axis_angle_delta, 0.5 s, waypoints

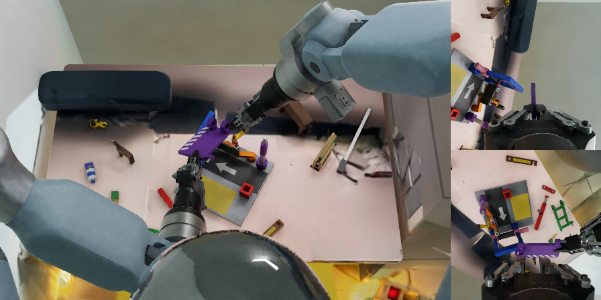R 491 -67 304, 11 46 -88, -68 68 27, 23. L 461 10 250, 87 -17 -45, 48 13 87, 7. Camera 5 8 1215, 43 -5 -90, -11 -99 0

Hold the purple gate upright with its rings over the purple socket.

right position: -0.2 2.0 0.0; rotation: 0.01 0.32 -0.95 21.2; gripper: 2.2
left position: -0.2 0.0 0.5; rotation: -0.62 0.37 0.70 20.5; gripper: 0.0
